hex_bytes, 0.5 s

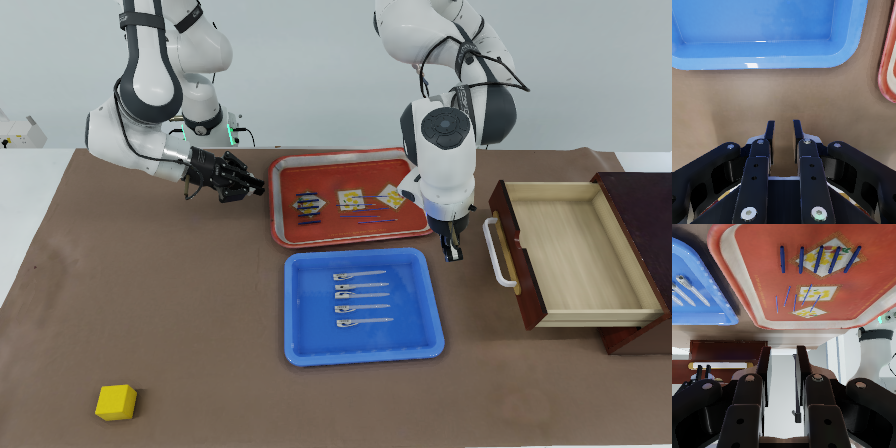R -162 717 623, 82 56 10, -12 -1 99, 20. L 248 730 462, 25 97 -1, -5 2 100, 19. Camera 875, 2 81 59, 100 -2 0

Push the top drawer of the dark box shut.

800800800800800800C5E67C8198898047F580CC6F
